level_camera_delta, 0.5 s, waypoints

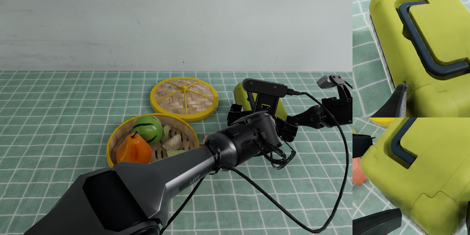R 308 443 475, -67 63 40, 71 38 59, 0. L 214 420 453, 36 56 75, 91 -6 -40, 93. Camera 513, 1 68 74, 100 -1 0

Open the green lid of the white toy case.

R494501496499498502500 L512483492502504497499
